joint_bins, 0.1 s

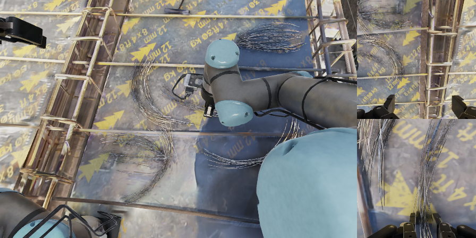R joints 107 -68 117 -142 -89 114, 466 -17 19, 5 4 -100, 99 -13 4, 29. L joints 72 -127 113 -102 -81 -15, 370 366 423, 46 2 -89, 1 100 3, 87. Camera 79 1 767, 41 10 -91, 13 -99 -6

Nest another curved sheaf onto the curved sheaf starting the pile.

128 122 126 136 128 127 85 128 128 128 128 128 128 254
